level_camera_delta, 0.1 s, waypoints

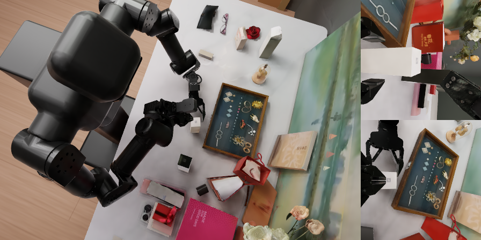R 38 1011 280, 59 81 3, 5 0 -100, 0. L 70 1135 303, 5 24 -97, -100 2 -5, 64. Camera 1198, 0 96 26, 100 0 0

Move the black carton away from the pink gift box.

R500500500500500500501 L498488535500501500501
